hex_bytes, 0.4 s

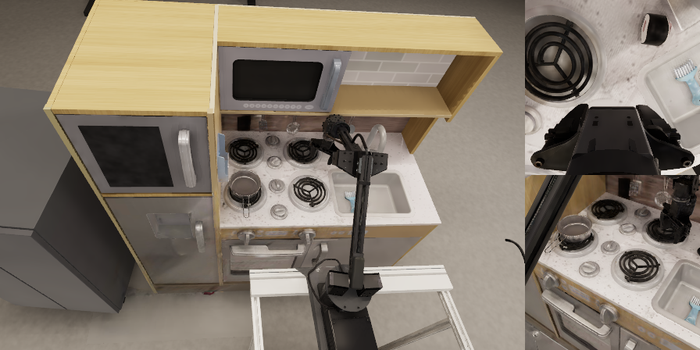R 254 797 658, 0 100 -1, 87 0 -49, 47. Camera 940, 6 81 58, 100 -8 0

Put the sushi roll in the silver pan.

79F78C7D37A083D7600D6
